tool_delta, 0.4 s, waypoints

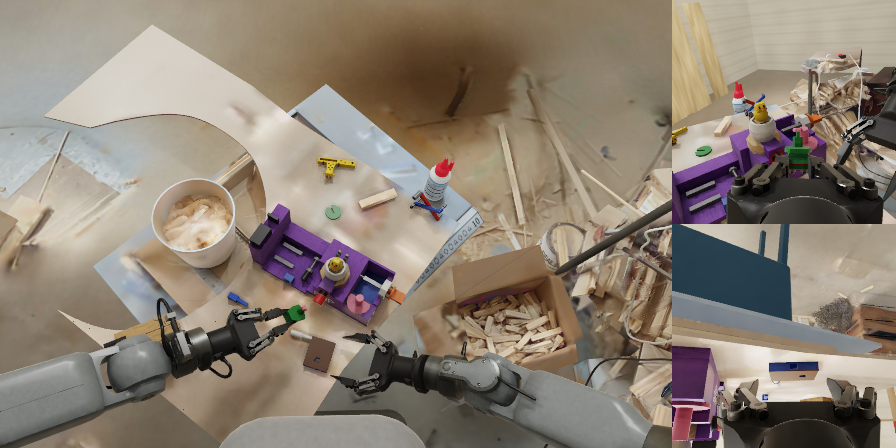R 18 1091 238, -84 48 27, -30 1 -95, 80. L -75 989 291, 82 37 44, 44 9 -89, 22. Camera 1113, 1 90 44, 100 -1 0

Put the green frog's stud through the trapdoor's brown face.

R507502529500500500501 L500500500500500500478
